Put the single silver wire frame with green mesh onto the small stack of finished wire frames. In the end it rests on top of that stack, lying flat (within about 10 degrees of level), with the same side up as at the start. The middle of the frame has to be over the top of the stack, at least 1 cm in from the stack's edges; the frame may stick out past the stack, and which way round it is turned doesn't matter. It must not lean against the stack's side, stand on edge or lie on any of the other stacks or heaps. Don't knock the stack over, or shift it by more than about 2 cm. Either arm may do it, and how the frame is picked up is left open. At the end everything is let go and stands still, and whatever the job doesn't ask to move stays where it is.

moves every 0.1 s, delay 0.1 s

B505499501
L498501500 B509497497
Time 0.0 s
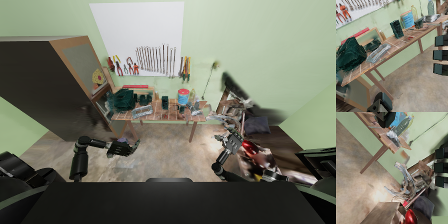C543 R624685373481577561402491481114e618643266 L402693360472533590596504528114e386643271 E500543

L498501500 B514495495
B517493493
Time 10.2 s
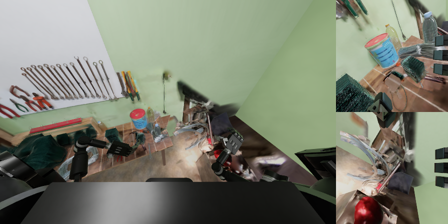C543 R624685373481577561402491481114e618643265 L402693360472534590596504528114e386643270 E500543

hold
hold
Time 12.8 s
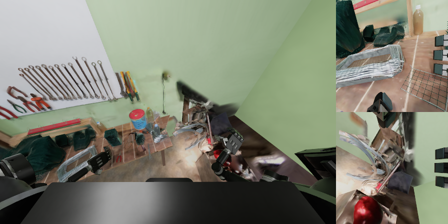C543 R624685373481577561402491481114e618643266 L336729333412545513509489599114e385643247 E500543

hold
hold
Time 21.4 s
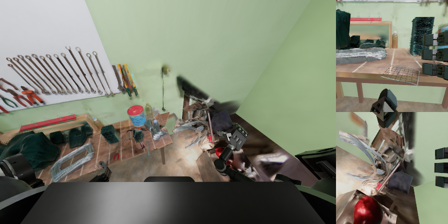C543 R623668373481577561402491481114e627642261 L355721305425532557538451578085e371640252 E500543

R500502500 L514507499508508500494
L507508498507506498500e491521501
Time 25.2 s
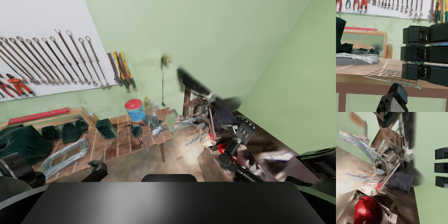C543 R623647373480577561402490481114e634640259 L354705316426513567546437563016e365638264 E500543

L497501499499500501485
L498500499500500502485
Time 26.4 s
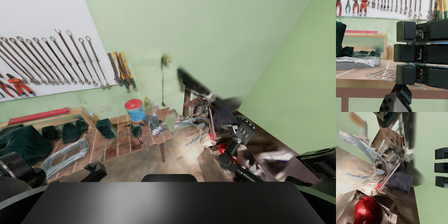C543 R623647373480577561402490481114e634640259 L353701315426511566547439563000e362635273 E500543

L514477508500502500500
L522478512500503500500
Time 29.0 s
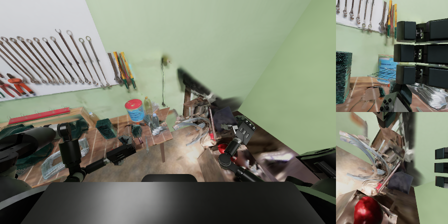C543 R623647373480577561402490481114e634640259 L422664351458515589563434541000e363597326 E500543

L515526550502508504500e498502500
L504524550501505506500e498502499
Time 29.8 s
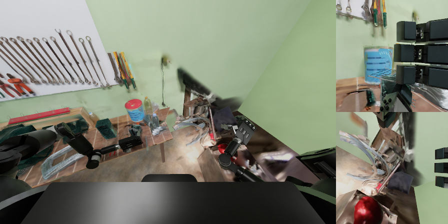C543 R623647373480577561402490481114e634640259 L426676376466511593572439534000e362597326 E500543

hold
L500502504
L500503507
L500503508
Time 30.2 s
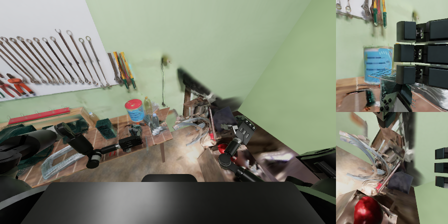C543 R623647373480577561402490481114e634640259 L426676377466512593572439534000e362597326 E500543

L500503507
L500503507
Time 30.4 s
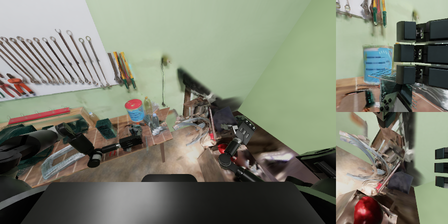C543 R623647373480577561402490481114e634640259 L426677379466512593572439533000e363598326 E500543

L500502504
L500503503501501500500
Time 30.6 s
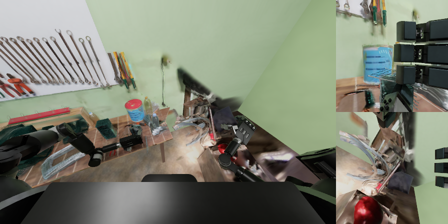C543 R623647373480577561402490481114e634640259 L426678380466512593572439533000e364598326 E500543

L500504503
L500504502
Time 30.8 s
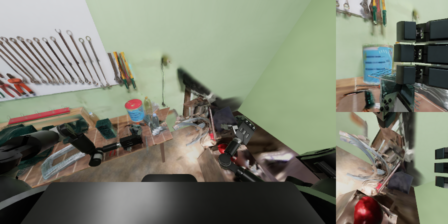C543 R623647373480577561402490481114e634640259 L425679381467511594573439532000e364599326 E500543

L500504502
L500504502
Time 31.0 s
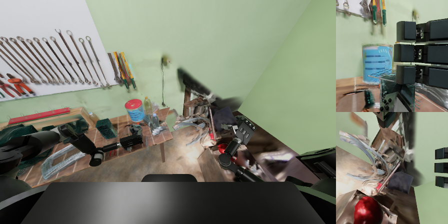C543 R623647373480577561402490481114e634640259 L426679381467511594572439532000e365600325 E500543

L501504502
L500503502
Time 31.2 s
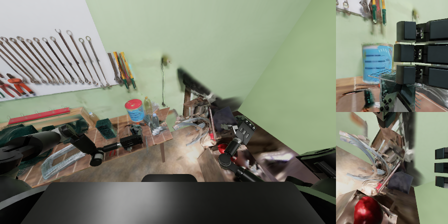C543 R623647373480577561402490481114e634640259 L426680381467511594572439532000e365601325 E500543

L500502501
L500502500
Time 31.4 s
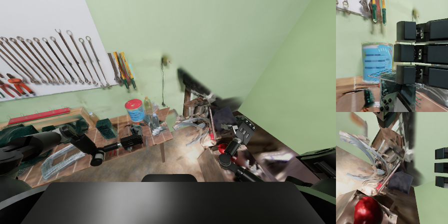C543 R623647373480577561402490481114e634640259 L426680382467511594572439532000e366601325 E500543

L500503500
L500503500
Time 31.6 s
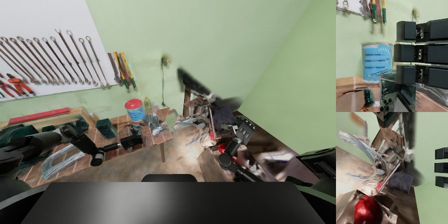C543 R623647373480577561402490481114e634640259 L426681382467511594572439532000e366602325 E500543

L500502500
L500502500
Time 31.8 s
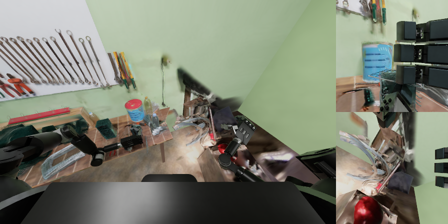C543 R623647373480577561402490481114e634640259 L426681382467511594573439532000e366602325 E500543

L500503500
L501503500
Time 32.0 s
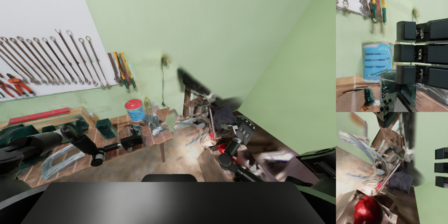C543 R623647373480577561402490481114e634640259 L426682382467511594572439532000e367603325 E500543

L500503500
L500503500
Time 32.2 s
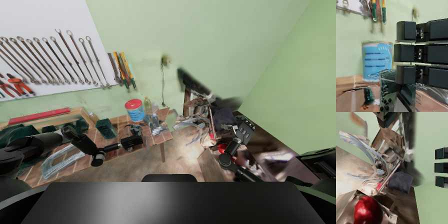C543 R623647373480577561402490481114e634640259 L426682382467511594572439532000e367603325 E500543

L500503500
L500502500
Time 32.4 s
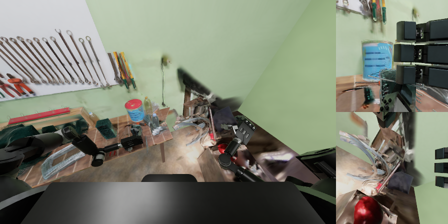C543 R623647373480577561402490481114e634640259 L426683382467511594573439532000e367604324 E500543

L500501500
hold
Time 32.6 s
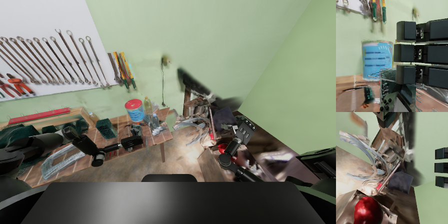C543 R623647373480577561402490481114e634640259 L426683382467511594573439532000e367604324 E500543

hold
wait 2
L505501501500499500523
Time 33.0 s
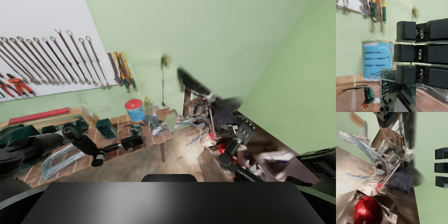C543 R623647373480577561402490481114e634640259 L426683382467511594572439532000e367604324 E500543

L509501502500499500523
L509500499500500497531
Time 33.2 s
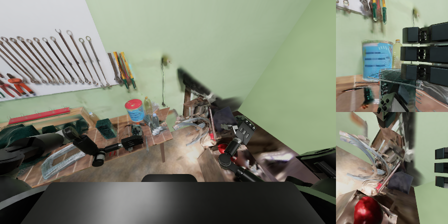C543 R623647373480577561402490481114e634640259 L427683382467510594572439533019e368604324 E500543

L507499495500500495520
L506500494501500495528
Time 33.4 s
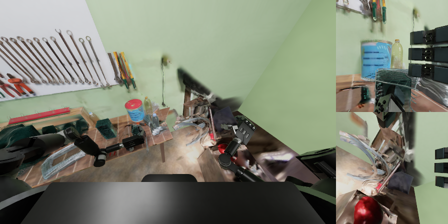C543 R623647373480577561402490481114e634640259 L429683382467512594570437533043e369606324 E500543

L506500494501500495521
L507499494500500494528
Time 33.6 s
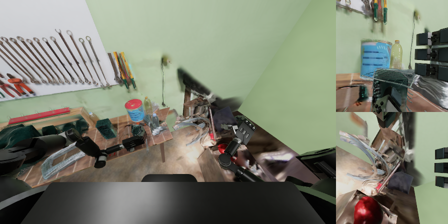C543 R623647373480577561402490481114e634640259 L430683380467512594568434533064e370608323 E500543

L507499494500500494521
L505500490501500497506
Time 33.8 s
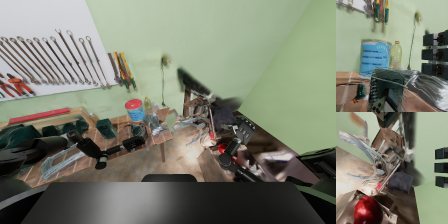C543 R623647373480577561402490481114e634640259 L431683379467514594565431533086e371610322 E500543

L502501487
L502500486
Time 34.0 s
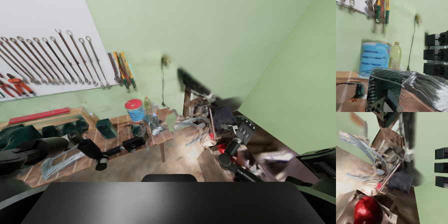C543 R623647373480577561402490481114e634640259 L432682378467513594564430532088e372611321 E500543

L502500486
L502500486
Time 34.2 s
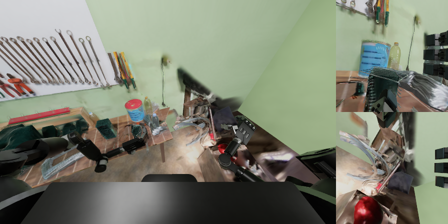C543 R623647373480577561402490481114e634640259 L433682375467513594564430532088e371611321 E500543

L502501485
L501501488
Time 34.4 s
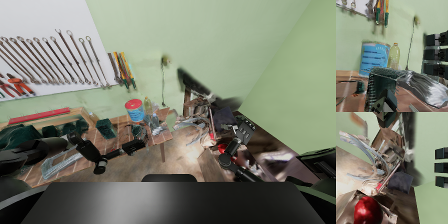C543 R623647373480577561402490481114e634640259 L433682371467513594564430532088e371611321 E500543

L503488477
L505475463
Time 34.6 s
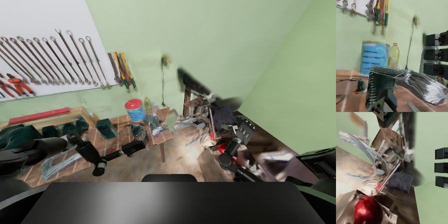C543 R623647373480577561402490481114e634640259 L434680366467513594564430532088e369609321 E500543

L505468461
L505462463
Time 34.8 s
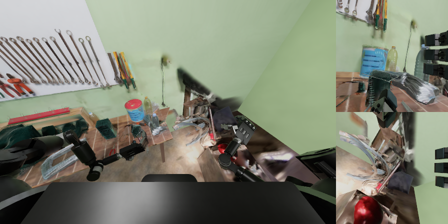C543 R623647373480577561402490481114e634640259 L435675359467513594564430532088e366607322 E500543

L503477479
L499495496
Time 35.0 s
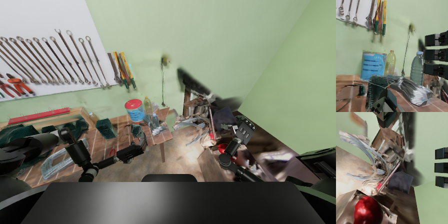C543 R623647373480577561402490481114e634640259 L436668352468513594564430532088e363603322 E500543

hold
hold
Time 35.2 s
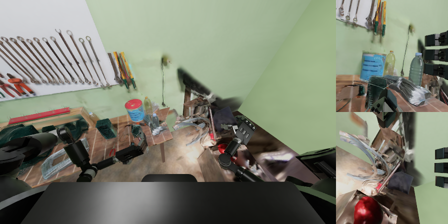C543 R623647373480577561402490481114e634640259 L436667351468514594564430532088e362602322 E500543

hold
hold
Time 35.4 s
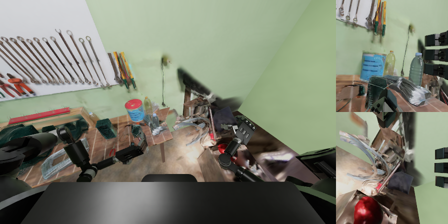C543 R623647373480577561402490481114e634640259 L436667351468514594564430532088e362602322 E500543

hold
hold
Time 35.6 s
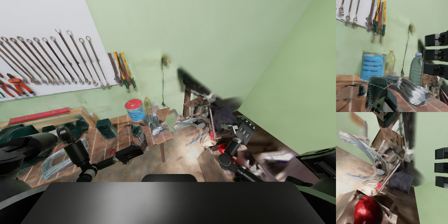C543 R623647373480577561402490481114e634640259 L436667351468514594564430532088e362602322 E500543

hold
hold
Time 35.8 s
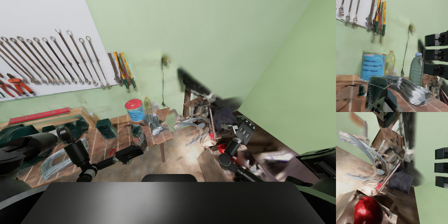C543 R623647373480577561402490481114e634640259 L436667351468514594564430532088e362602322 E500543

hold
hold
